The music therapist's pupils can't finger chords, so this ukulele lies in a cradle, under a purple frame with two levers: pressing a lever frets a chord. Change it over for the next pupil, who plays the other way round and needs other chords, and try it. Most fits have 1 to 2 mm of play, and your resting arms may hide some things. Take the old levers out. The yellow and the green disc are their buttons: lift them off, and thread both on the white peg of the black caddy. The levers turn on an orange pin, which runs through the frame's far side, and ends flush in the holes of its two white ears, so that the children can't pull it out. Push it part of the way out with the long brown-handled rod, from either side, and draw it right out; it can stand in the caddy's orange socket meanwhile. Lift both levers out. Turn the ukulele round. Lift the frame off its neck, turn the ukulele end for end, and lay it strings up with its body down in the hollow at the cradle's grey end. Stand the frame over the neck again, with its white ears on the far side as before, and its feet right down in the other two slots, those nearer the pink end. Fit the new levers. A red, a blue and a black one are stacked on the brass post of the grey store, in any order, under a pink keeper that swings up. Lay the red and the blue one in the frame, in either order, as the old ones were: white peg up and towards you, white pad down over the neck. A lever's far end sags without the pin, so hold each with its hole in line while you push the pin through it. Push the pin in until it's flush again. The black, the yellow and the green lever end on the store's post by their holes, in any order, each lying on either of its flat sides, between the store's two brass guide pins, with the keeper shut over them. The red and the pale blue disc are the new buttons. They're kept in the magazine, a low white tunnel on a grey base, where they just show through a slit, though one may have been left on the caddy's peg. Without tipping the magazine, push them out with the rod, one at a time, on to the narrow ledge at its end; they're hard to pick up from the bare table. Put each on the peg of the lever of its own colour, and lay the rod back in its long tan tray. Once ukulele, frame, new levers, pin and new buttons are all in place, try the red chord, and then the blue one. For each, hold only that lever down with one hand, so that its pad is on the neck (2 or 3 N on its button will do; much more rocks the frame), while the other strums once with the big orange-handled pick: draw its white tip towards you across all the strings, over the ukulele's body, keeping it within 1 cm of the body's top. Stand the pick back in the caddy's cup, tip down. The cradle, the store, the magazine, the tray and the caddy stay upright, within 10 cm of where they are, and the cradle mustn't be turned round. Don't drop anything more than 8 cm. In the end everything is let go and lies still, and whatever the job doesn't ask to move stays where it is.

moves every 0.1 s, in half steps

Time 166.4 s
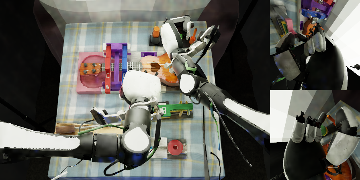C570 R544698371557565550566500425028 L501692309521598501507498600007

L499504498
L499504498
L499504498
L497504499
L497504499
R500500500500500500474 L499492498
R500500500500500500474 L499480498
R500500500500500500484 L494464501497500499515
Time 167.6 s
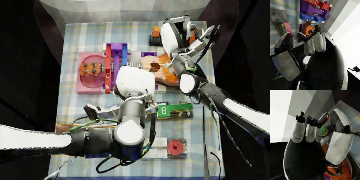C570 R544698371557565550566500425006 L497688309519598496506503600013

L506484506505502497505
L507484505506502499500
L509482507506502499500
L507486505
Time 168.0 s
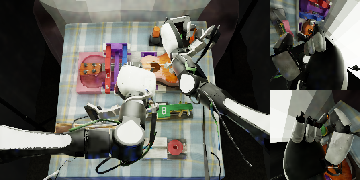C570 R544698371557565550566500425006 L498687309519598497507502600013

L504492502
hold
hold
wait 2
R500480500 L492490530494506497540
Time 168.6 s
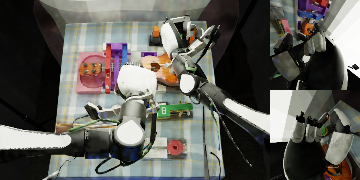C570 R544698371558565550566500425006 L498686309520598496509502600017

R500460500 L483480558487512494540
R498448501499502503497 L474474587487510489535
R501444502500504507497 L465474602489508490521
R502456499495512531497 L466486601487506489513
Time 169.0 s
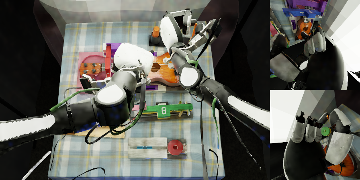C570 R543690371556568548564501423006 L496683321522596483521512597048

R502466496488522551497 L470496599487506489509
R503466498485528562497 L460512614479500492507
R503466498486530566497 L452524628473494493506
R501470497486532566497 L452526628474488495505
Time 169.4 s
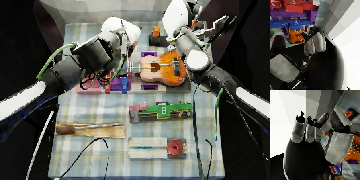C570 R542685370529591531545516412006 L488686340525591467525527593052

R502474496486532566497 L462526617475490494500
R491488493488528567497 L482516576485492495500
R486500492491526563497 L495508542495492499500
R472520484493522560497 L502504515
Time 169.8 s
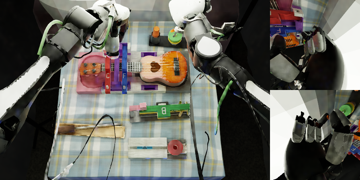C570 R538683368487597521518523404006 L483688352528588462521533592052

R456538477493518560497 L508502502
R433560465488510558497 L506502499
R414576456483502558497
R419574457485498550497
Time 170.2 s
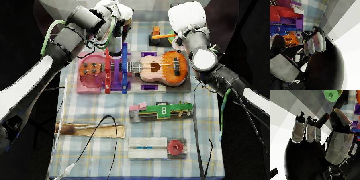C570 R525694362448584517499519402006 L485688352528588461522533592052

R427568459488496542498
R451540475493498523498
R476518491
R486502499
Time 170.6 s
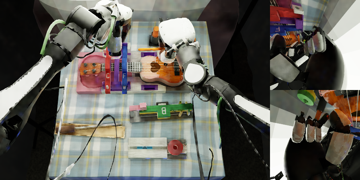C570 R517702357436576511499513401006 L484688352528588461522533592052

R488496503
R485498502
R484498500
R488498500
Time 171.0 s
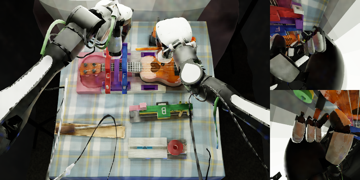C570 R515701357436576511499514401006 L485688352528588461522533592052

R494498501
hold
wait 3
R497498502
R495498503500504500498
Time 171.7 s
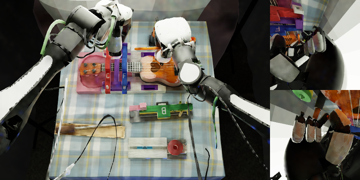C570 R514701357436576512498514401006 L485688352528588461522533592052

R490498503
R487500501
R486500499
R488500500
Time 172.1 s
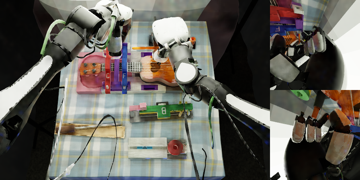C570 R512701357436576512497514401006 L485688352528588461522533592052

R488500500
R487500501
R487500501
R487498501
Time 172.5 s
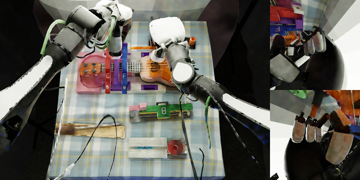C570 R510701358436576513497514401006 L485688352528588461522533592052

R493500500
hold
hold
hold
L496502486509488483496
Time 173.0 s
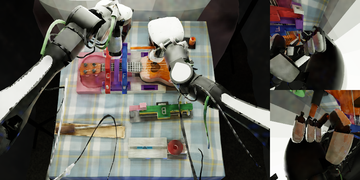C570 R509701358436576512497514401006 L485688352532587463520532593052

L493504472518478468500
L480508454526474462495
L466514446528470460500
L469518444523476468500
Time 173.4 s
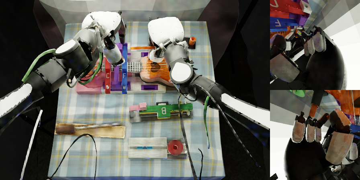C570 R509701358436576512497514401006 L485687348561579489504510599052

L480524447519482473500
L494530462509492488500
L506536475
L517528490
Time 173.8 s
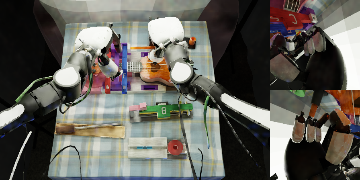C570 R509701358436576512497514401006 L484692343568573498499504600051

L522522494
L516516495
L508512498
L502506499498500501460
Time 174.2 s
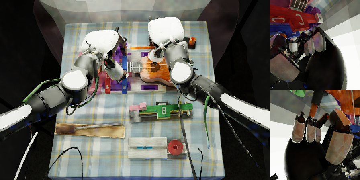C570 R509701358436576512497514401006 L488694342568573497500504600051

L498504501499500503460
L500502500500500500462
L500500500500500500470
L500500500500500500470
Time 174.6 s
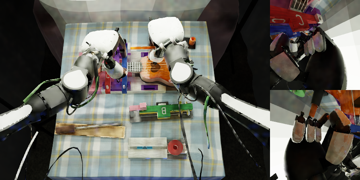C570 R509701358436576512497514401006 L488695342568573497500504600035

L500500500500500500470
L498498501503500501490
L499496503505500501490
L499496503505502501490
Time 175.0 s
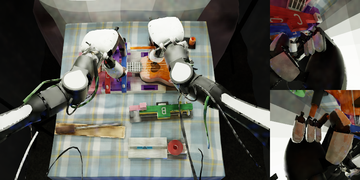C570 R509701358436576513497514401006 L487694342568574498500502600035

L498496501505502501490
L498496501
hold
hold
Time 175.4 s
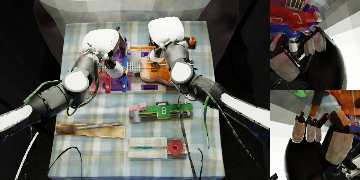C570 R509701358436576513497514401006 L488694342567574499501501600035

hold
R495500499
R490500499501500502498
R487502498
R487502498502500503498
R483502498
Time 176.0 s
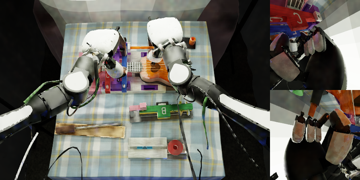C570 R508701358435575514496515401006 L488694342567574499501500600035

R481500499
R478500499
R476498498
R476498498
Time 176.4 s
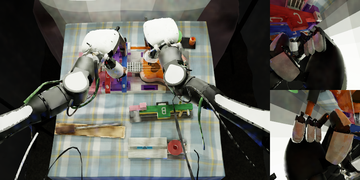C570 R505701358435575514496515401006 L488694342567574499501500600035

R476500498
R483500498
R488500500
R493498500
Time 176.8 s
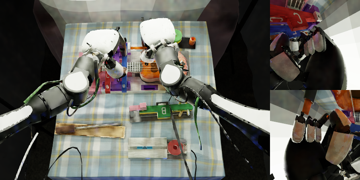C570 R503701358435575514496515401006 L488694342567574499501500600035

R495498499
R495498499
hold
hold
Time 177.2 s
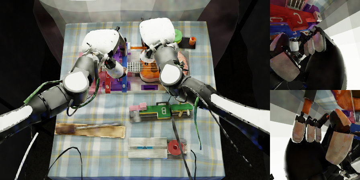C570 R503701358435575514496515401006 L488694342567574499501500600035

hold
hold
L500500500500500500517
L500500500500500500517
L500498500500500500515
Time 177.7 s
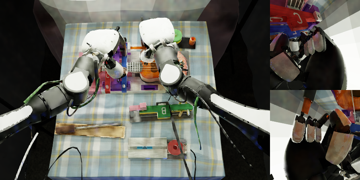C570 R503701358435575514496515401006 L488694342567574499501500600038

L498498501500500500509
L496494500500500500507
L490492499500500500505
R497502499 L469486499500498500505
